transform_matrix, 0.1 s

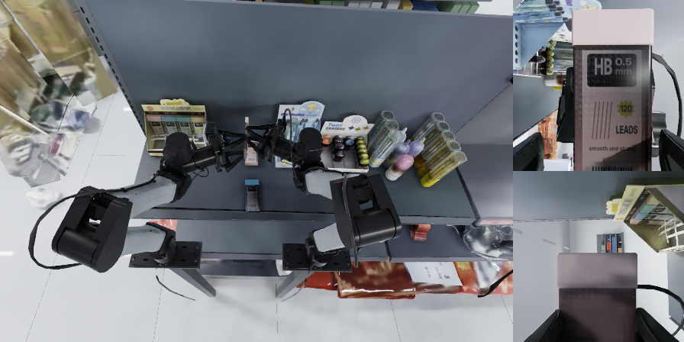R 303 -18 216, 43 90 1, -2 2 -100, 47. L 264 6 211, 40 -91 -3, 6 -1 100, 75. Camera -181 -26 844, 50 -1 -87, 2 -100 3
right matrix: 0.902 -0.015 0.432 0.303 -0.432 0.021 0.902 -0.018 -0.023 -1.000 0.013 0.216; gripper: 0.047
left matrix: 0.913 0.055 0.405 0.264 0.406 -0.013 -0.914 0.006 -0.045 0.998 -0.035 0.211; gripper: 0.075

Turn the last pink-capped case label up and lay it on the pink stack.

right matrix: 0.902 -0.015 0.432 0.304 -0.432 0.021 0.902 -0.017 -0.023 -1.000 0.012 0.216; gripper: 0.037
left matrix: 0.913 0.040 0.406 0.266 0.406 -0.005 -0.914 0.005 -0.035 0.999 -0.021 0.217
